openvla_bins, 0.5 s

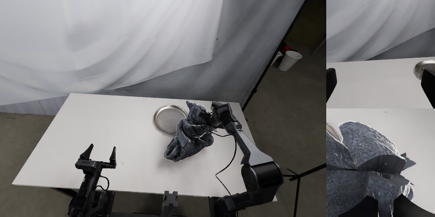R 266 88 832, 9 34 94, 86 44 -24, 8. L -281 187 699, 10 -76 64, 99 13 1, 100. Camera 894, 3 -65 -76

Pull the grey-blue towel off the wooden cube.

140 126 125 130 129 128 0 128 128 128 128 128 128 255
